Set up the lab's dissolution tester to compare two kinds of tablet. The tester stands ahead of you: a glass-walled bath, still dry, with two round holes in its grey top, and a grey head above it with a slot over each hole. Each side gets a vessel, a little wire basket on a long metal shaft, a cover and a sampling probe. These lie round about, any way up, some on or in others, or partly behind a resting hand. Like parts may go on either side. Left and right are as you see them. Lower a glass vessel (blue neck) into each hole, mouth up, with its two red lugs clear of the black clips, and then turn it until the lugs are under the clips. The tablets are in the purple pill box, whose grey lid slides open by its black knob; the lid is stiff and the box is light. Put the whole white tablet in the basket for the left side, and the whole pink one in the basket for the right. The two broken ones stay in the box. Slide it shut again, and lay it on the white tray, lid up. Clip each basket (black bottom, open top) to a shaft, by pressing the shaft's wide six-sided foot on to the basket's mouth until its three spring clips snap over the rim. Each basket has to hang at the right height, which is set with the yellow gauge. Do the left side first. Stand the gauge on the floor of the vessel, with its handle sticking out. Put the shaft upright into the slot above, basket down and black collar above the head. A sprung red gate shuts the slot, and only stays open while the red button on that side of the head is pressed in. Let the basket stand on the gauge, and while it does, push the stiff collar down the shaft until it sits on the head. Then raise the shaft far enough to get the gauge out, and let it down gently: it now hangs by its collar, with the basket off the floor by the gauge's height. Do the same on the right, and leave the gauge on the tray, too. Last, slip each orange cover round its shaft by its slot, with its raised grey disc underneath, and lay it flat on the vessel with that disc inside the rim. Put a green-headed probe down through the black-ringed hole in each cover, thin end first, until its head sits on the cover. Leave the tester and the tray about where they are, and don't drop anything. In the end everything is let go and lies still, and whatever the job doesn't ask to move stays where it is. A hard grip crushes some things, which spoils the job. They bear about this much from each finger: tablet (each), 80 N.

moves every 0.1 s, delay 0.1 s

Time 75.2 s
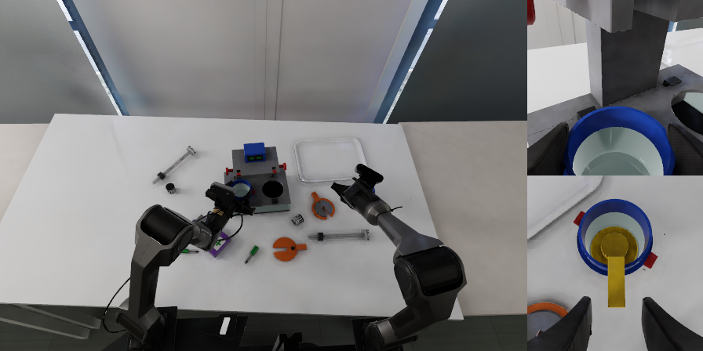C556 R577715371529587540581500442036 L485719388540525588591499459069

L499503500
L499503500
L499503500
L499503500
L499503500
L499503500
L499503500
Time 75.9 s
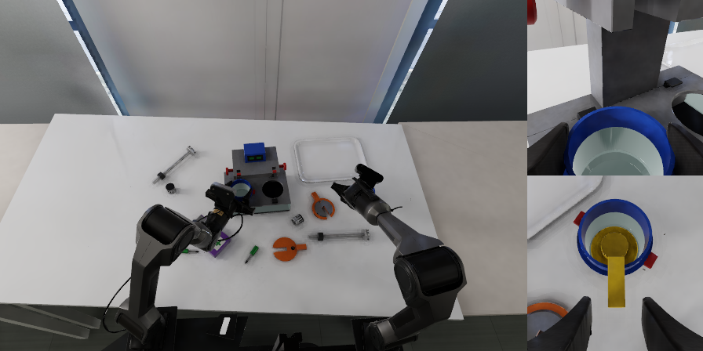C556 R577715371529587540581500442036 L485719388540524588591499459069

L499503500
L499503500
L499503500
L499503500
L499503500499500500508
L499503500
L499503500
L499503500
L499503500
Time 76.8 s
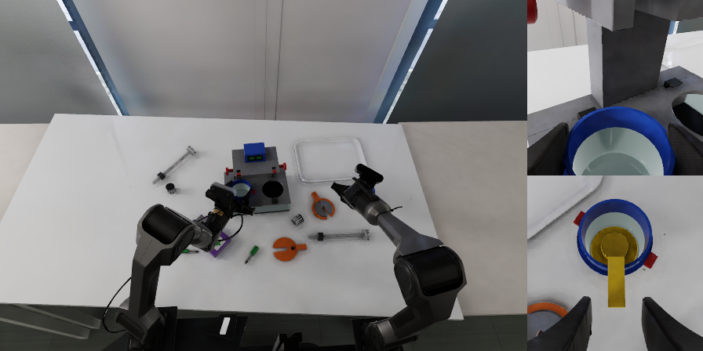C556 R577715371529587540581500442036 L485719388540523589591499459070

L498503500499504501500
L498502500499508501500
L499502500499511501500
L500502499499513501500
L500502499499513501500
L501502499499513501500
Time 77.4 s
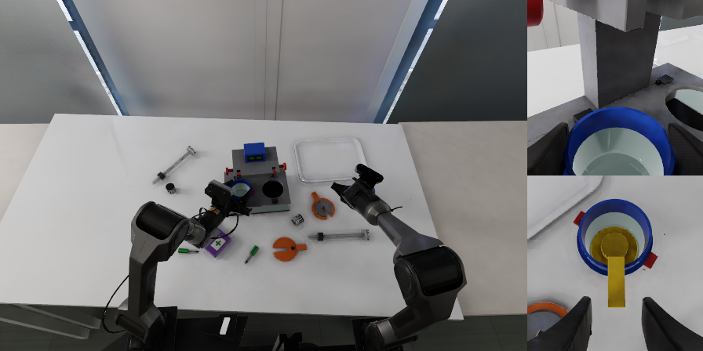C556 R577715371529587540581500442036 L485719388550524583586499449070

L501502499499513501500
L500502499499513501500
L500502499500513502500
L500502499500513502500
L500502500500513501500
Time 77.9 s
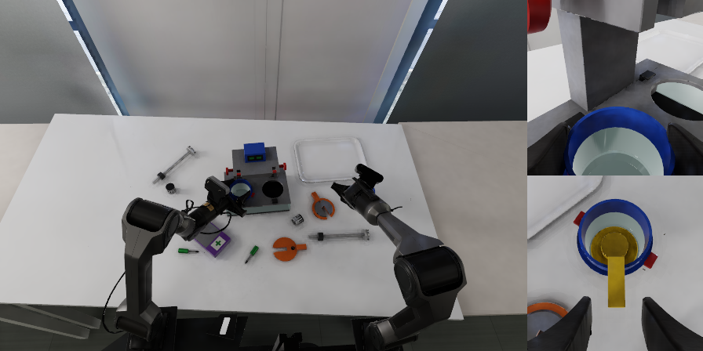C556 R577715371529587540581500442036 L485719388564524573575499434070

L500502500500513501500
L500502500500513501500
L500502500499513502500
L500502500499513502500
L500503499500513502500
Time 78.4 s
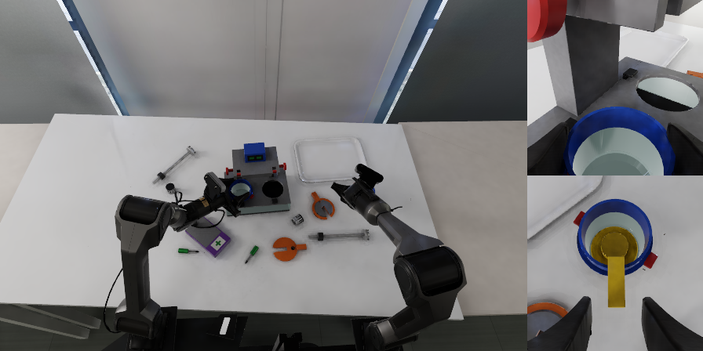C556 R577715371529587540581500442036 L486719388576524560562499421070

L500502500500509502500
L499502500500505501500
L499502500
L499502500
L499502501
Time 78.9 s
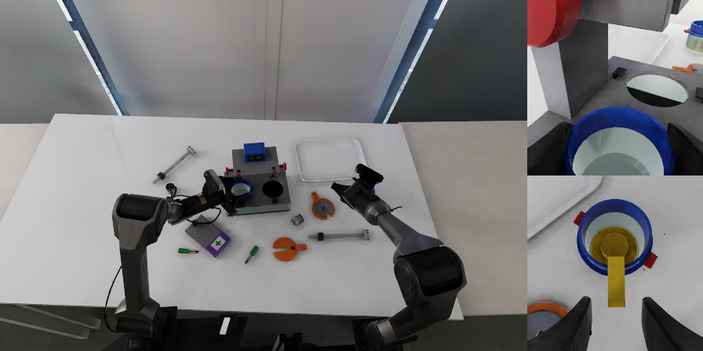C556 R577715371529587540581500442036 L486719388582524552554499416070

L499502501
L499502501500500501514
L499502500500500501512
L500499500500500501506
hold
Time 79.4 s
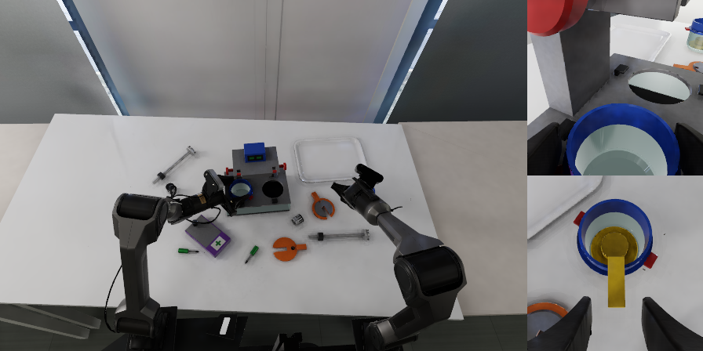C556 R577715371529587540581500442036 L486720388582525552554499416081

hold
hold
hold
hold
hold
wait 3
